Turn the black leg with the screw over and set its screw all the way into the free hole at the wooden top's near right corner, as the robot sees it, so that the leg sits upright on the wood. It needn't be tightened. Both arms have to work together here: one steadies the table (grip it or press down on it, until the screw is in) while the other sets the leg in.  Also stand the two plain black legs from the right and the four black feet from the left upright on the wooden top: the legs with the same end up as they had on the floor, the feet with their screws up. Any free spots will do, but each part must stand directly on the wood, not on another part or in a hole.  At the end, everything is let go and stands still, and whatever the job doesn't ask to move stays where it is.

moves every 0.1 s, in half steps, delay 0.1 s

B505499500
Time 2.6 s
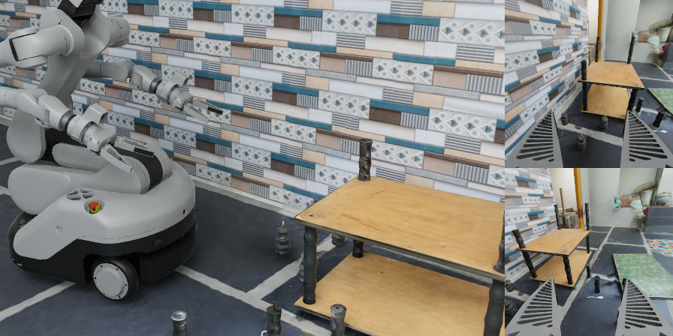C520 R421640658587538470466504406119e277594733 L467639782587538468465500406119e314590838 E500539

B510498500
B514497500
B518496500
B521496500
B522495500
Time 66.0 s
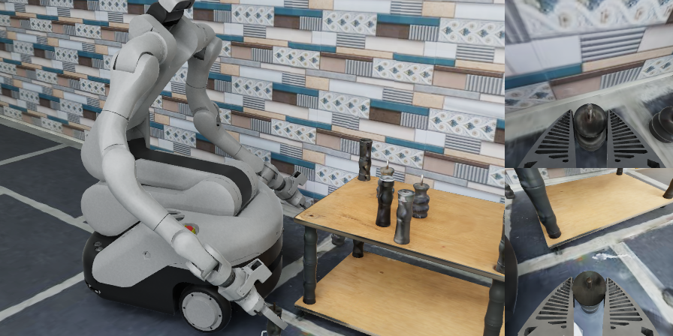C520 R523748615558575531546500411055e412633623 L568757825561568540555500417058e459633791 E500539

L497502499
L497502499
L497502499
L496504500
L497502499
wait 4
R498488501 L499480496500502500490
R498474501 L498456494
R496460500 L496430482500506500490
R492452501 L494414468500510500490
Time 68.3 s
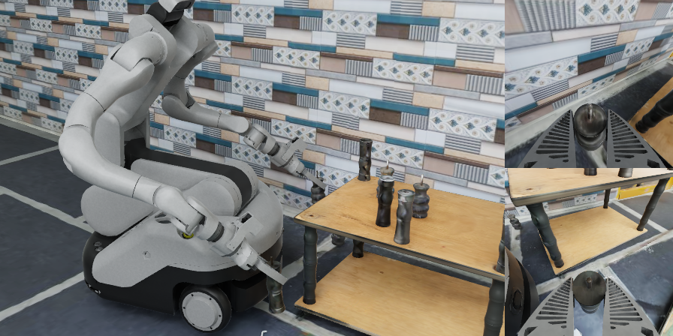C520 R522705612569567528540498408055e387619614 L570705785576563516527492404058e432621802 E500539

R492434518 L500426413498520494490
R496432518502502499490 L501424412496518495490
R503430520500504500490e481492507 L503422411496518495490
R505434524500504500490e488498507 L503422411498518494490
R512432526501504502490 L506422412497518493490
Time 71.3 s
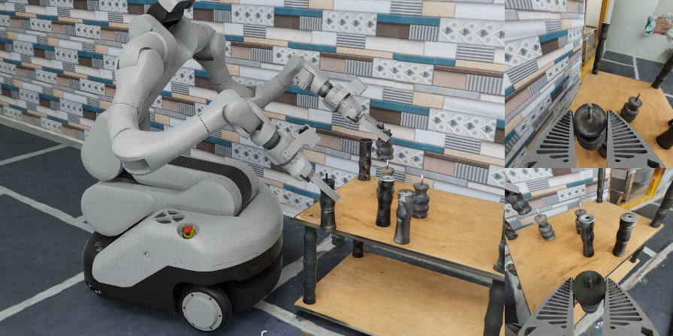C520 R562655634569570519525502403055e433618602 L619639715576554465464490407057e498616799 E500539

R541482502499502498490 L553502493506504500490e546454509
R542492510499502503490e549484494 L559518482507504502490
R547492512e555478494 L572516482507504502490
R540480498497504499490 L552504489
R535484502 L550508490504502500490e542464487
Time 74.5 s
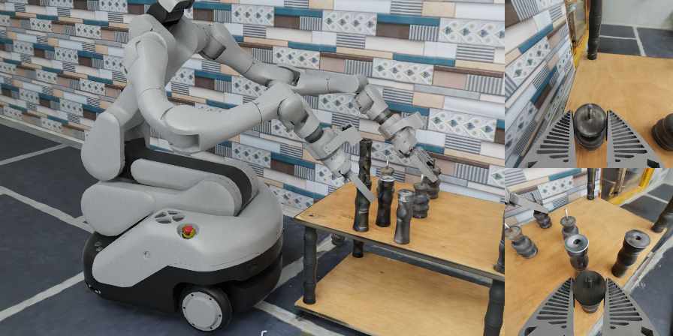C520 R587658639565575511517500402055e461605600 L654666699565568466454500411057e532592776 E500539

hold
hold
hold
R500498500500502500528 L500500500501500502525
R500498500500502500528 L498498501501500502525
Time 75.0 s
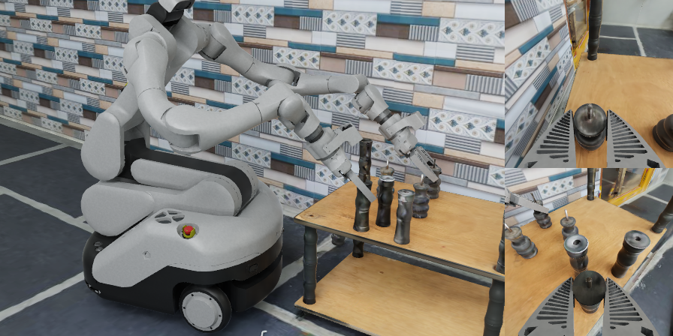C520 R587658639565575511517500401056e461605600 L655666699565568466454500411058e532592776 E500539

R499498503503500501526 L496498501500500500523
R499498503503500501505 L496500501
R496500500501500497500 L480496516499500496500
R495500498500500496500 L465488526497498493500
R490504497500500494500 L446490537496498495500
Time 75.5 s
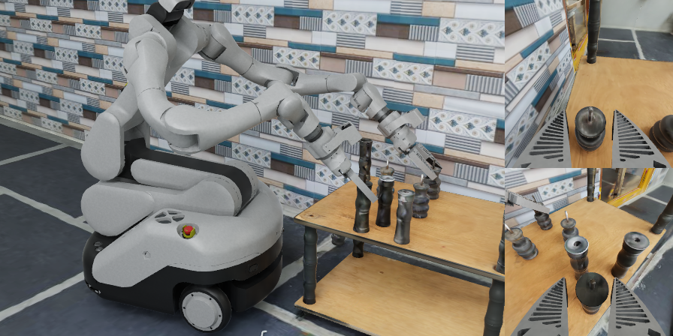C520 R587657639566574511517500401081e459606600 L652662701568565465454500411080e529594781 E500539

R491502499500502494500 L436490541497498497500
R491502499502502495500 L435488543499498496500
R495502498500500494500 L434488542499498498500
R497502497499500492500 L435486543498498501500
R497502499499502492500 L438484545
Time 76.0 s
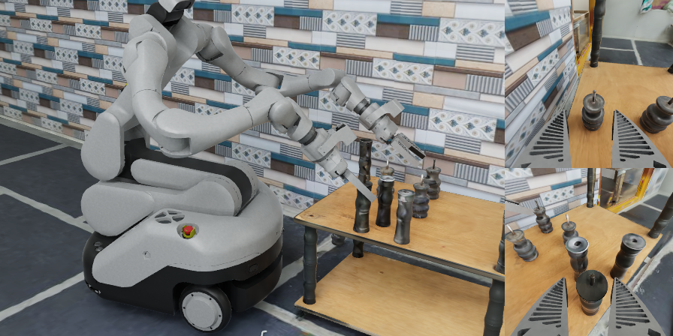C520 R586656639571569511517498401081e454607598 L639654710572560464456498410080e517601795 E500539

R497504499 L454496530
R499502498500502494500 L455494529501498502500e464516524
R503500497498502490500 L449480536497496503500e456518531
R503504501498500490500 L435482537498498505500
R499508503 L452496526
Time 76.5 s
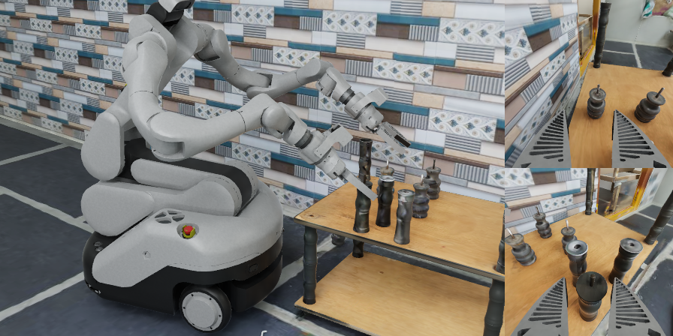C520 R588655638577563509516495401081e449609598 L628646718572560465459496409080e507603804 E500539

R495514504499500496500 L455494528501498502500
R496514501499502492500 L447480537499496503500
R494518502498500490500 L438480540500496504500
R493518503 L454496526e471482532
R491520503500500496506 L454496526498498505506e467476538
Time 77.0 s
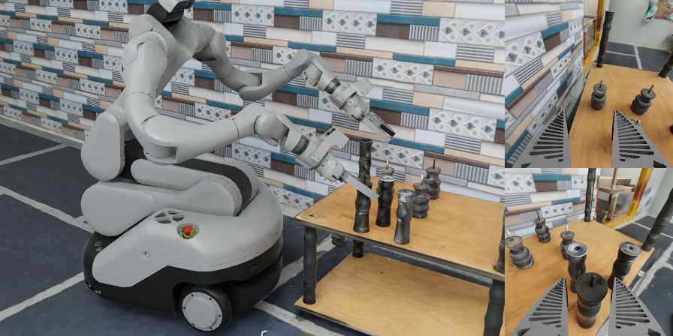C520 R588656639581558508515492401081e444612598 L618641725572560466461494408080e498604810 E500539

R492520501501502491506 L451482540497494503506
R488526502501500491500 L440484544497494503500
R488522502 L452500526
R490522502500500496500 L450518527498496505500e453490528
R492524501501500491500 L441516537494492507500e437494532
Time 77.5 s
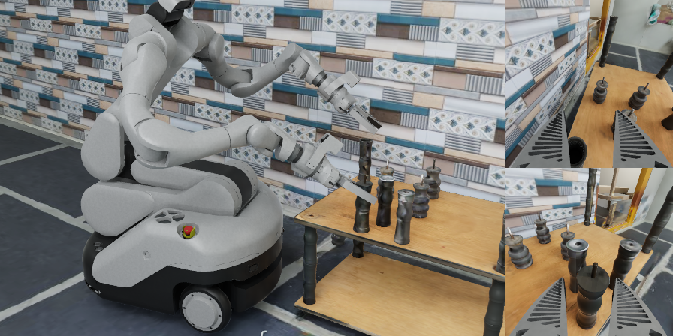C520 R587658638585552508514491401086e438614598 L608636734573559467466490407085e488602817 E500539

R488530502503500490500 L431524545494490507500
R489526498 L452524526496494506500
R489526498500500496500 L462546518496494508500
R490524497501500491500 L467556527498492507500e452512507
R487532499503500490500 L464566535498490507500e443514506
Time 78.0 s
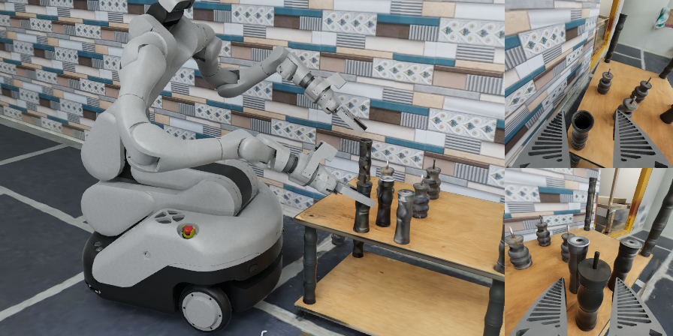C520 R586661638590544509514490402086e432616599 L598642742573561470473485405085e475604821 E500539

R489526498 L474546522498494505500
R489526498501500497500 L477550519500494504505
R490524497502500493500 L482560526501492504505
R489530498503500490500 L476574526500492506500
R489526500 L483550517500494504500
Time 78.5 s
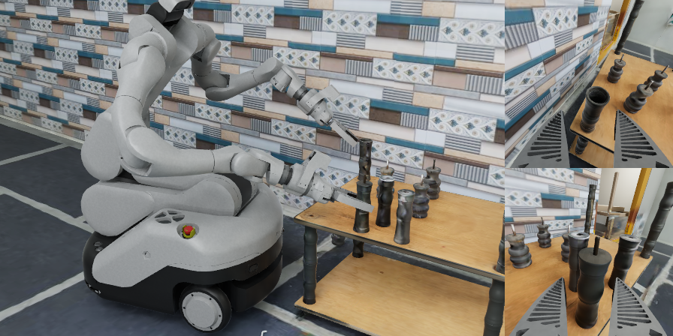C520 R585665638593536510514490402086e427618601 L593656749573563475480484403088e466607820 E500539

R490524502505498496500 L484552519502492506500
R494522500504498492500 L486562525502492506500
R491528499504498492500 L485574533502490506500
R493522503 L487552522502494506500
R494520500504500494500 L484552521502494506500
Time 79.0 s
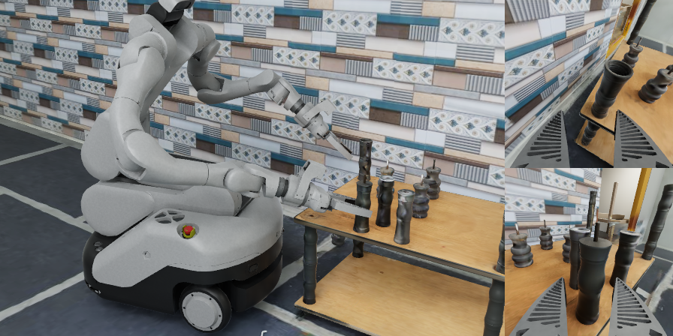C520 R584668638595530512515492402086e424620603 L591669754573566480487485402088e461610819 E500539

R494520500505498492500 L484562527504490505500
R490526502506496493500 L482572532503490507500
R493518498 L488548524502492506500
R491516499502500495500 L488548524504492505500
R492516501504498492500 L486560531504490505500
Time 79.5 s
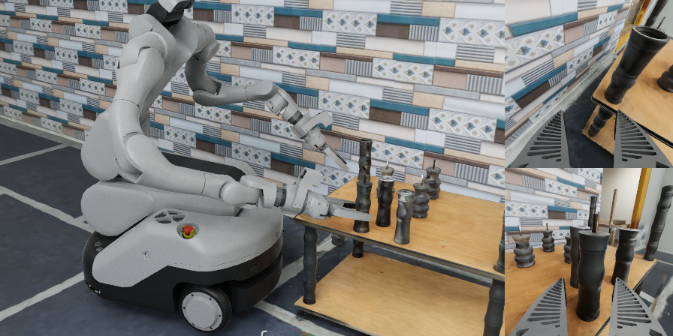C520 R584670638596523515517493402086e423623605 L588682759571569487494487401088e458612818 E500539

R490522502506496493500 L484570538505488507500
R491516499505498496500 L488548526502492506500
R489512500505500496500 L489546528504492505500
R487510500504498494500 L487556535504490505500
R487512500504496494500 L485566540505488507500
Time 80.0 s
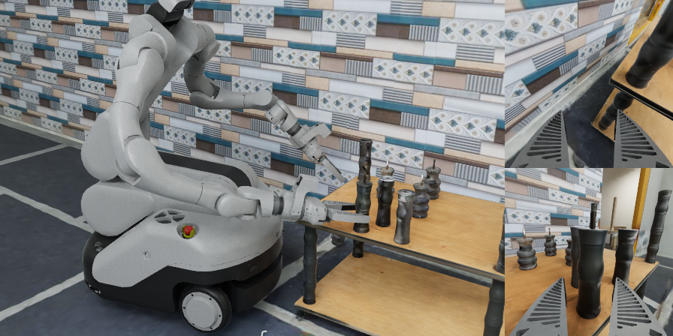C520 R583671638597516518519496402086e422625608 L585696767569572495503490401088e457615815 E500539

R489512500 L489544528503492503500
R489510498504500499500 L491542527503490503500e492516484
R485508499505498496500 L487556535504488505500e493520481
R484506497504498494500 L484566538505486507500
R488508496 L491542527504490505500
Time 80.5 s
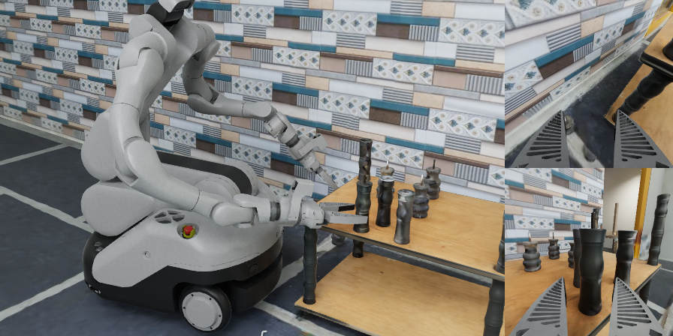C520 R580671637597511521521498402086e421626610 L582710775566575503512494401088e456618812 E500539

R489506498504500499500 L493542528502492506500
R487504499505498496500 L492554535504490505500
R485504495505498496500 L489564538504488505500
R489506493 L494542524501492504500
R491506493503502497500e493510515 L498542522501492504500
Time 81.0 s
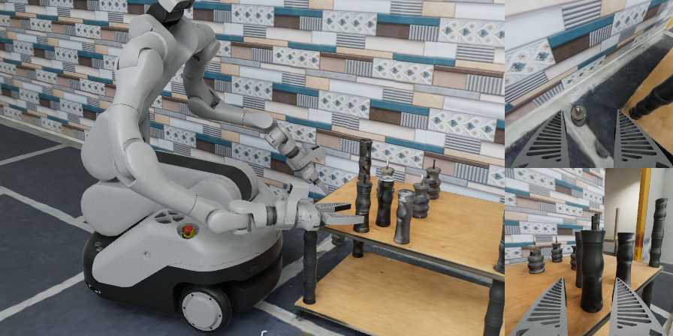C520 R578671638597507523523499403086e420627611 L580722782562578510520497402088e457622808 E500539

R491504493e494512519 L498552524503492503500
R490508497503500497500 L498554524503492503500
R493508498 L501530515
R494506496 L503524509
R494506496501502497500 L503530507500496500500
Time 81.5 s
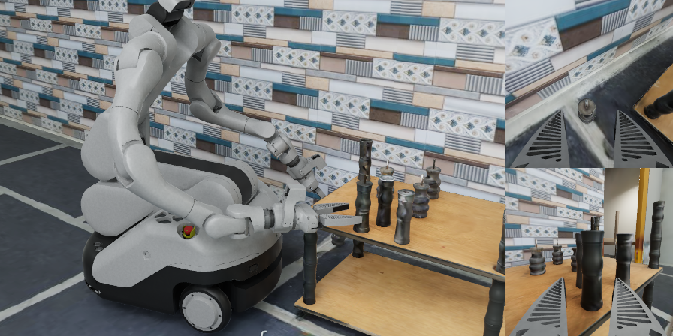C520 R577671637597504524524500403086e420629614 L580732786560579515524499403088e460624805 E500539

R495504493 L502530510e506514483
R496506495 L502524506
R496506495502500499500 L502518506501498502500
R496506495 L502514506
R498504494 L503512503
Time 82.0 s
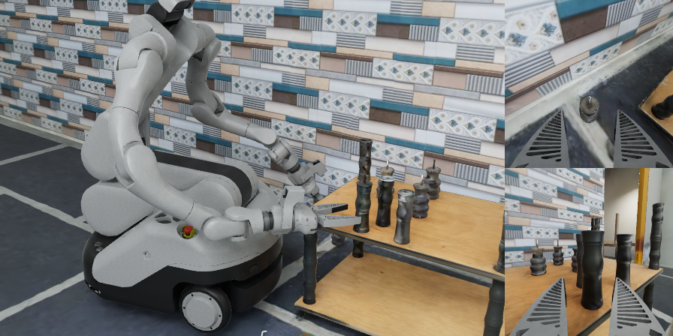C520 R576671637597502524524500403086e420629615 L580737788559579516527500404088e461626803 E500539

R498504494 L501512502
R498504494502502499500 L503510501
R498504494 L503510501
R498506494 L503510501
R498506494 L501508502
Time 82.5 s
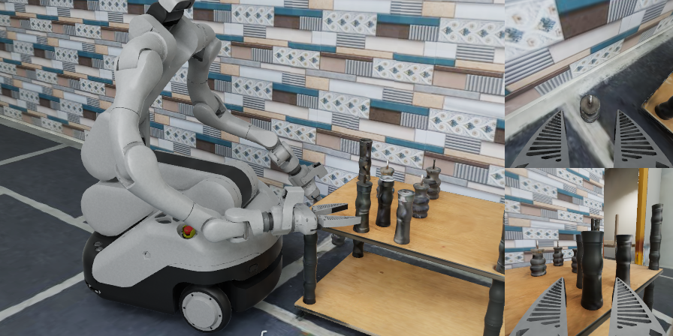C520 R576671637597501524524500403086e420630615 L581740788559579516527500404088e463627802 E500539

R498506494
R498506494
R498504494
R498504494
R498504494
R498506494
R498506494
R499504496
R499502496
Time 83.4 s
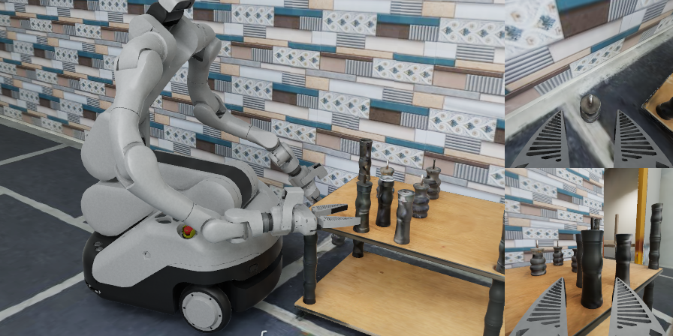C520 R576671637597501524524500403086e420630616 L581741788559579516527500404088e463627801 E500539

R500502496
R500502496
R500502496
R500502496
R500502494
R500502494
R500502496
R500502496
R500502496
R500502496
R500502496
R499504496
R499504498
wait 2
R512502498 L511514502
R523502500 L521528505
R537498503 L536538510
R541496506499500498500 L540540511
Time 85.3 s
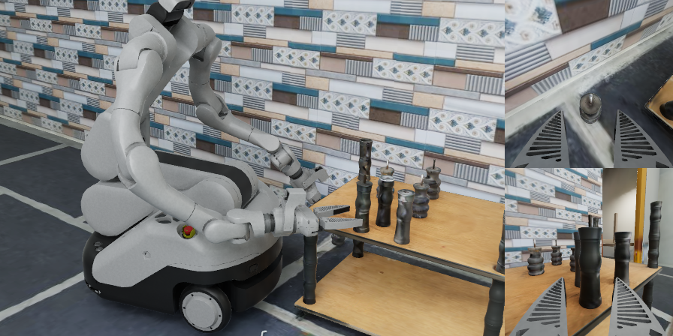C520 R579672636597501523523501403086e422631617 L583746789559579516526500403088e467628799 E500539

R537494508 L540534509
R521496509 L527516503
R515498512 L522512502
R515500512 L520518503
R517500511 L521518505
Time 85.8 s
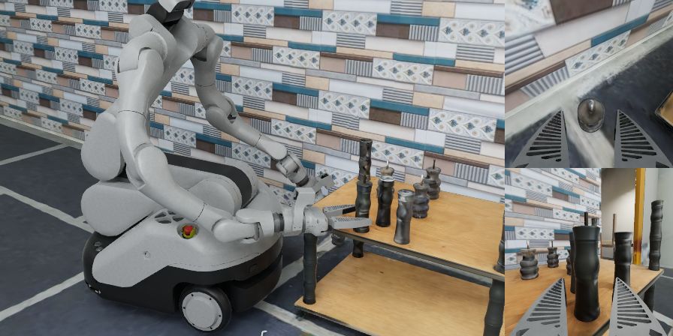C520 R585671637598501522522501402086e427632620 L589753791559579516526500404088e476629795 E500539

R514500510 L518512504
R512500510 L516508503
R510500509 L513506501
R505500509 L508502499
R505500509 L506502500
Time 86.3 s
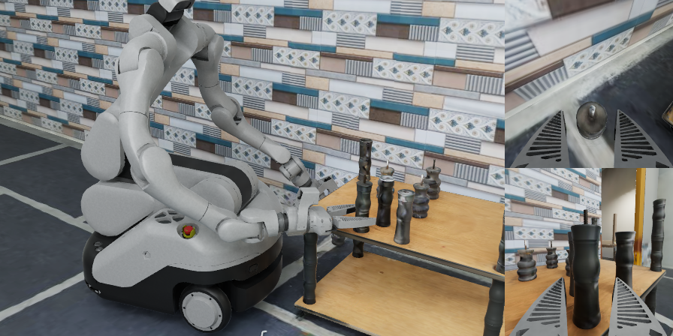C520 R587671637598500522522501402086e430632621 L592756792559579516527500404088e481629793 E500539

R505500509 L507506502
R506500511 L509506501
R508500510 L511506500
R505502509 L509504501
R503500507499496498460 L506500500500498500460
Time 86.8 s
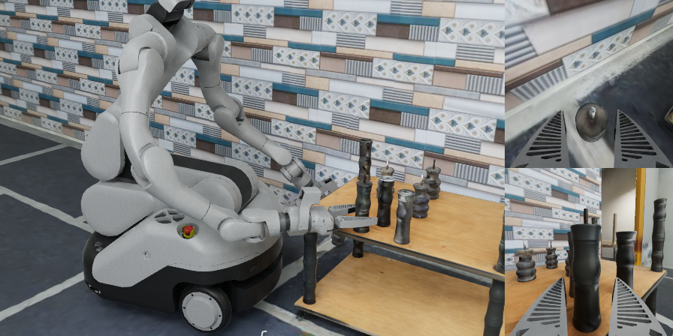C520 R588671637598501522522501402086e431632621 L593758792559579516527500404088e483629792 E500539

R501500508499496498460 L504498499500498500460
R502494506499498498460 L502498499500500500460
R502494506500500500460 L501500502500500500460
R502494506500500500460 L501500502500500500460
R501500504498498501460 L501500502500500500460
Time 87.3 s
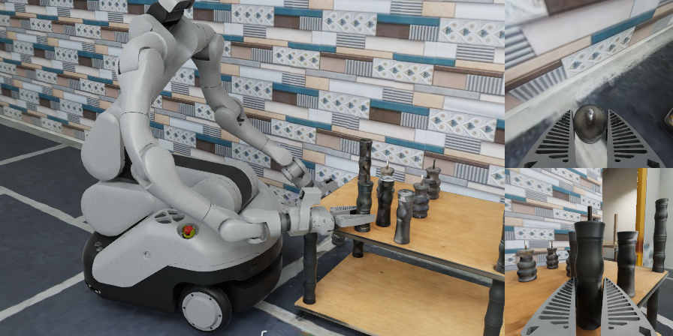C520 R588671638597500523523501403047e431633622 L593758792559579517527500404058e483629791 E500539

R500502504
R500502504
R500500506
R500500506
R502500506
R502500506
R500498506
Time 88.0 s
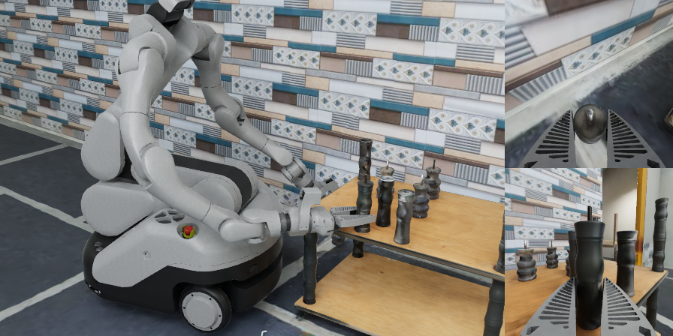C520 R588672637597501523523500403047e431632621 L593758792559579516527500404058e483629791 E500539

R501498508
R500498506
R500500506
R500500506
R500500506
R500500506
R500500506
R501498504
hold
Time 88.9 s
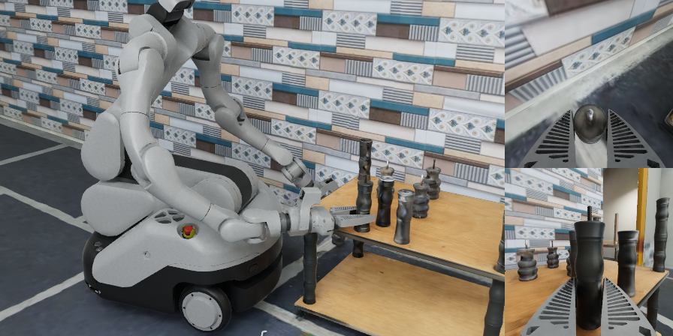C520 R588671638597501523523500403047e430632620 L593758792559579516527500404058e482629792 E500539

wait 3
R493478498499498496490 L499484498
R485458495496496495490 L499470498
R460460483485494488490 L494452496500502500490
R438474472477490483490 L491442493
R454488474485494488490 L490462495
R459498477485496488490 L488460490498504501490
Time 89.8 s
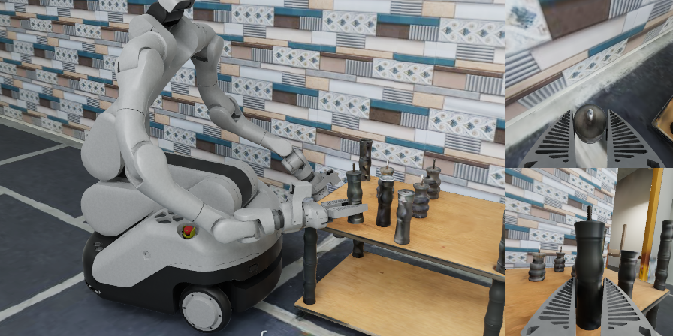C520 R580664636595495531530486405047e427630616 L594747790560579516525500403058e476627797 E500539

R453500481479494482490 L487444483497506499490
R459500481482496485490 L489450487499506498490
R463498486482498485490 L485452482500508500490
R459498488477498483490 L485442476498508501490
R465500487482500485490 L486452480498508501490
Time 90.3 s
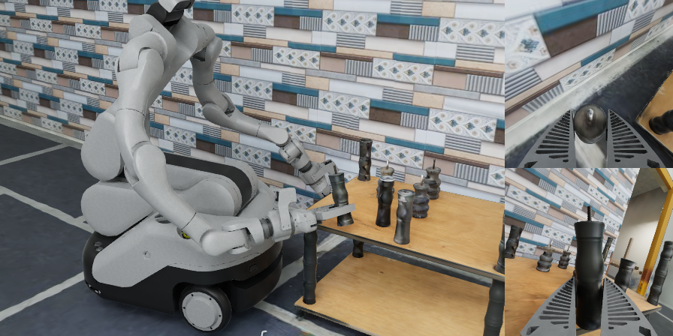C520 R570664634592489537531464412047e427630617 L592733785561578511520498402058e470625803 E500539

R471498490482502485490e504510518 L483454477500508500490
R468496495477502483490 L483444472499510498490
R471500496481502488490 L486452475497508499490
R473498495481502488490 L485456476498510501490
R471494498475502486490 L484446468498512501490
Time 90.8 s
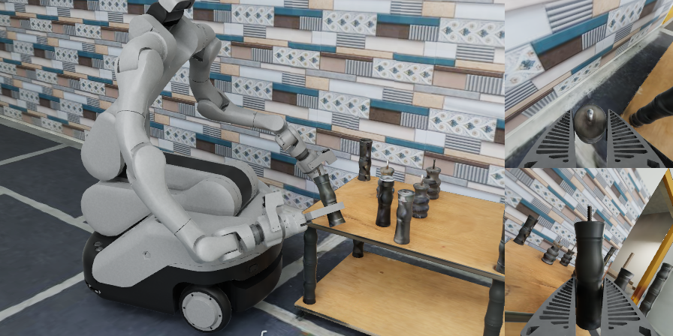C520 R563664634591486540526444421047e427631618 L589721778562578505512497401058e464622808 E500539

R477496496482502487490 L486454473499510498490e478496508
R480498497481504488490 L483454472499510498490e477496507
R479494501475506486490 L480448465497512499490
R480496499481506488490 L484456470497510499490
R479500501479504491490 L483456472500510500490
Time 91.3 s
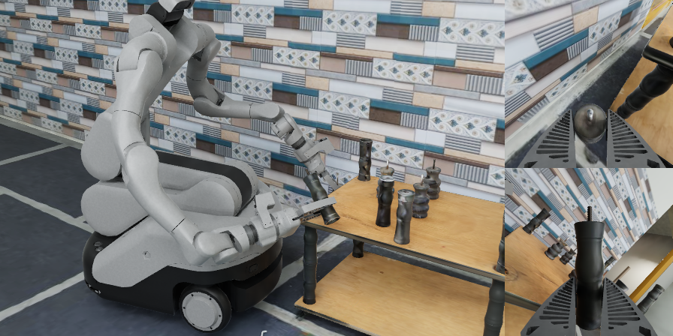C520 R559663635590484541517428433047e425631617 L587709771564577498503496400058e461620811 E500539

R482496503474506488490 L481446466500512500490
R485498499479506491490 L485452471499510498490
R484500502479506491490 L485454471497510499490
R482496504474506486490 L483446466497512499490
R484496502479504489490 L486454473499510498490
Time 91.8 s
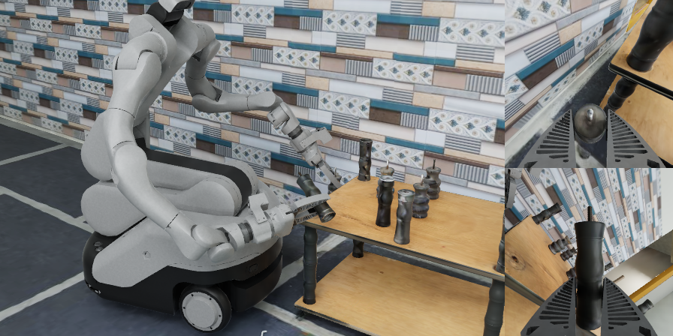C520 R555661637589483542506412452047e417630616 L583696763564576491493494400058e458617814 E500539

R486496503479506491490 L485454471499510498490
R489494504474506488490 L483446466499512498490
R487496505479506491490 L487454471499512498490
R490494502479506491490 L487454471499512498490
R488494507474506488490 L484444463499514498490
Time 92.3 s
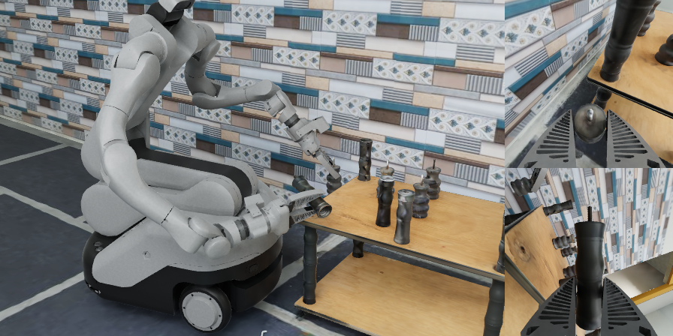C520 R552660640589484542497405470047e411628615 L580684755564575484483493402058e458614816 E500539

R489494504479506489490 L489454470499510498490
R491494505479506489490 L493452469499512498490
R492492507474506488490 L492442460499514498490
R493492505479506491490 L494450466499512496490
R491494505479506491490e476502515 L497452463499512496490e528466524
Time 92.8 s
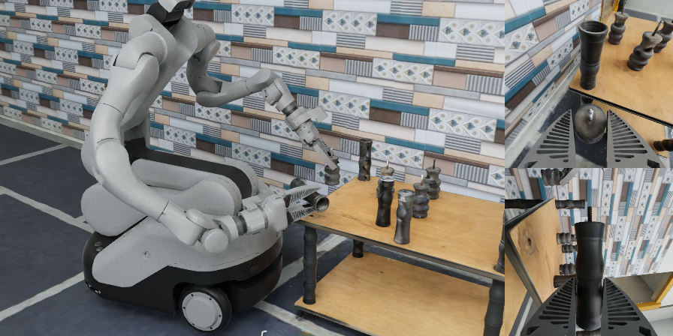C520 R551658642589484542486401492047e405628615 L577672747563574477473493404058e461611818 E500539

R492494507472506489490e474502516 L495448453499514496490e539454530
R493498509479506491490 L500456466503512497490
R495496508479506491490 L500462460501514497490
R495492510474506488490 L503456445500516496490
R496492506479506491490 L503462452500514496490e544462514
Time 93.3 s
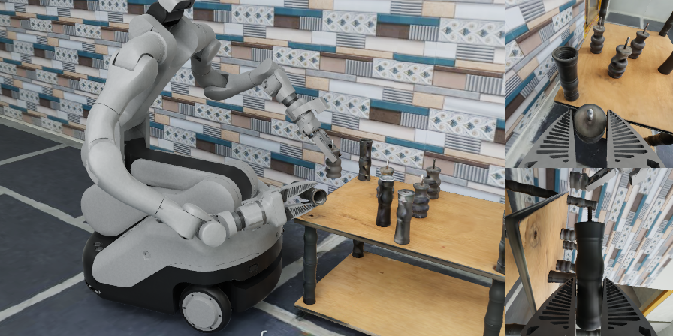C520 R550657646589485542476404515047e401628618 L577662736561573469462493408058e470604821 E500539

R496494506478506491490 L511466449500514496490e554454514
R496492508472508489490 L513470438501516497490
R498492505479506491490 L515472449500514496490
R498492505480506492490 L527472452502512493490
R498494511473506491490 L524482438503514497490e572470486
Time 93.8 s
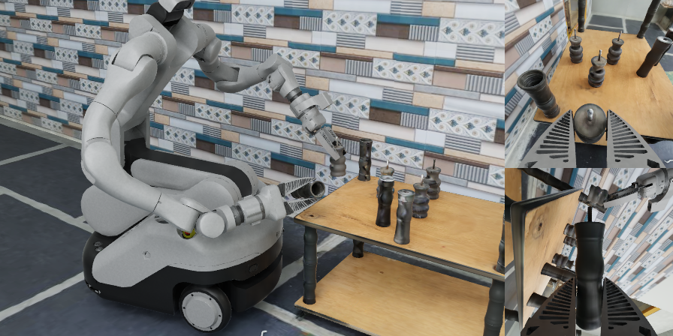C520 R550655648590486541470411535047e398627619 L578658723558572462450495413057e483598821 E500539

R498494507478506491490 L528476449500510496490e562468490
R498492507478506491490 L536474453500508496490
R499492513473506491490 L530488438501512497490
R498494511480504492490 L534478449500510496490
R498496511480504492490 L539478449502510495490
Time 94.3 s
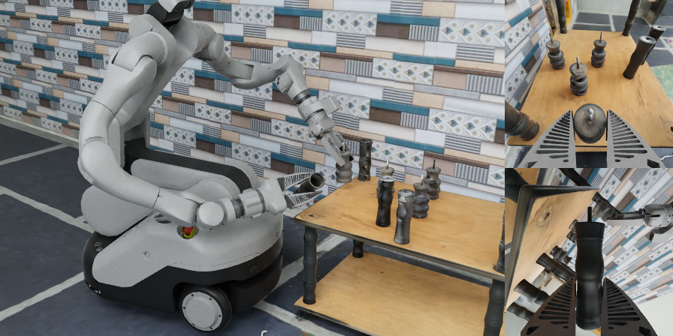C520 R550653651591487541465424555047e396627619 L583656709555572458442497419057e498594816 E500539

R499496515473504491490 L537490439504510499490
R500494513478504493490 L538482447501508497490
R500494511478504493490 L542480446500508496490e554490463
R499494515473504491490 L535494438502510499490e560490454
R500494513478504493490 L539482449501506497490
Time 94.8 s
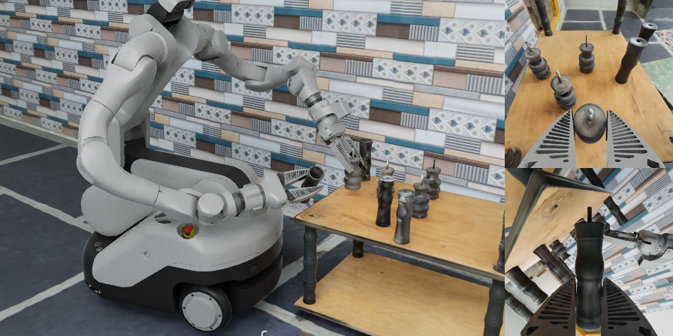C520 R551651655591490540461442572047e395626619 L589659695549575456435498424057e511594806 E500539

R503494514476504494490 L537486446501508497490
R503494518471504492490 L534500436502510499490
R500492513478502493490 L527494447500508500490e543480461
R505490513476502494490 L527494447501508502490e545472460
R509490518467504493490 L539496445503508501490
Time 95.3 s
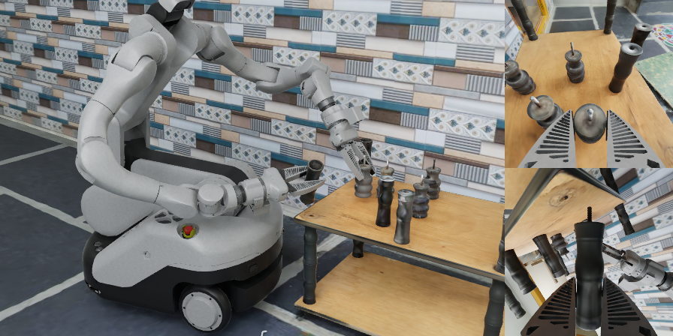C520 R552649658591493540461462584047e394626619 L595661683545577455430499429057e522593794 E500539

R510488520467502491490 L539496439502508499490
R510490515472502493490 L528498443500508500490
R507496508482502496490 L516498462e526474471
R505500509484500497490 L513500472500504500490e523472476
R506502511484500497490 L521496475500504500490
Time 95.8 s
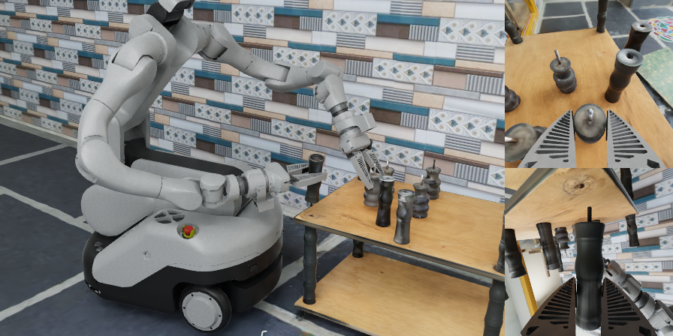C520 R554647662592497539461485591047e395625617 L600664673541578454426500433057e530589784 E500539

R505502509485500499490 L520498473
R505504507487500499490 L511502477
R503506503491500499490 L506504481500502500490
R503508501494500500490 L505504485e512482487
R503508501494500500490 L506502487500502500490e511478489
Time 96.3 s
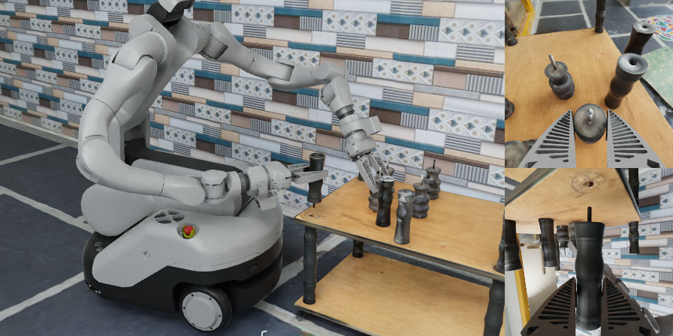C520 R555647663592499540460495592047e396625616 L602666669540579454424500435057e533587780 E500539

R501506502 L509492490
R501508502496500500490 L505496492
R501510502494500500490 L501504491
R502510499496500500490 L501506491
R502508499 L502504493
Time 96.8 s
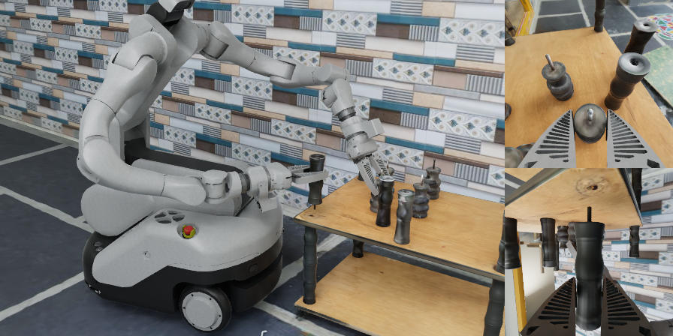C520 R556649664592500540460499592047e396625616 L604667668540579454424500435057e534585779 E500539

R500504500 L500500494e504490499
L500498496e504490499
L501494497
L499496496
L499496496
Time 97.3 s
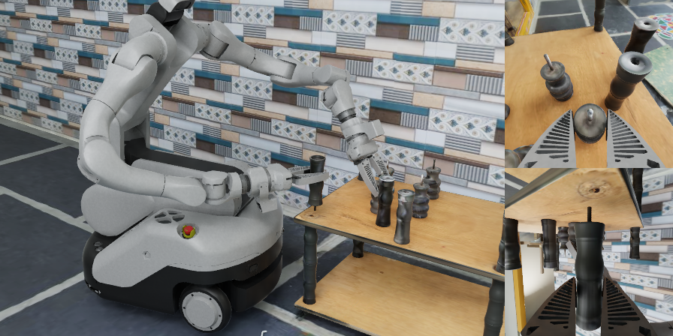C520 R556649664592500540460499592047e396625616 L604667667540579454424500435057e534584779 E500539

L499496496
L499496496
L499496496
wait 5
L500500500500502500525
L500500500500502500525
L501500502502500499523
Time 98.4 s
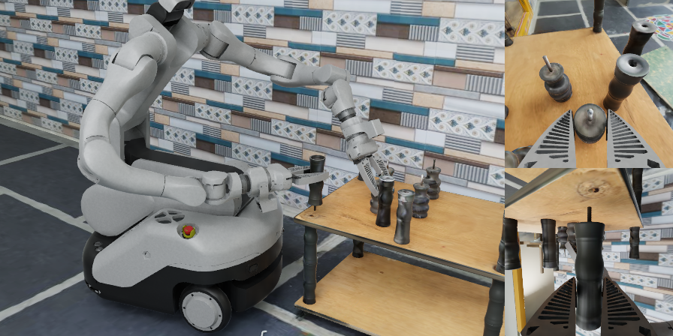C520 R556649664592500540460499592047e396625616 L604666667539579453424500435077e534584780 E500539

L500502504
L483496517497502497500
L467488532492502495500
L441476541499506498500
L421462540507510502500
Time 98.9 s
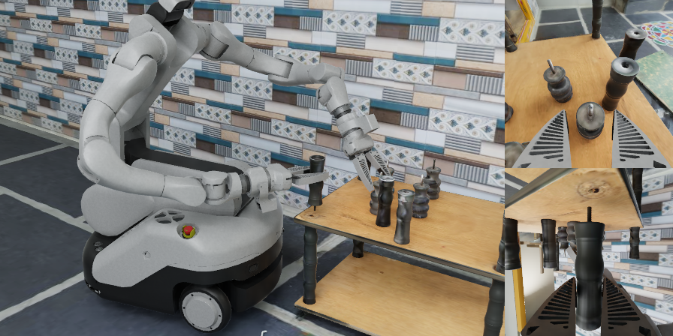C520 R556649664592500540460499592047e396625616 L598662671541576450423500437080e532583786 E500539

L426464508503520503500
L435480480499526503500
L455488476497522503500
L463508465489524500487
L468526454480528499487
